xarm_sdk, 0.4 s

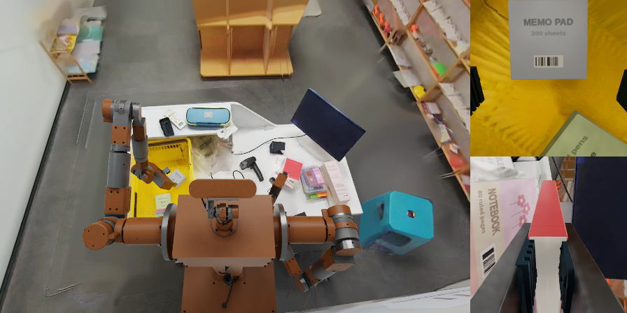R 369 -290 138, 82 -49 -31, 27 -16 95, 11. L 367 313 106, 25 -24 -94, -69 -72 -1, 88. Camera -176 -23 1370, 47 -1 -88, -1 -100 1
right.set_servo_cartesian([368.7, -290.0, 137.9, 108.3, 0.0, 59.2])
right.set_gripper_position(107)
left.set_servo_cartesian([366.9, 313.2, 106.1, -179.7, -20.2, -44.0])
left.set_gripper_position(850)

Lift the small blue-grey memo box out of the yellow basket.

right.set_servo_cartesian([369.1, -290.1, 127.5, 106.8, -0.1, 59.2])
right.set_gripper_position(0)
left.set_servo_cartesian([371.9, 308.8, 88.1, -180.0, -20.1, -43.1])
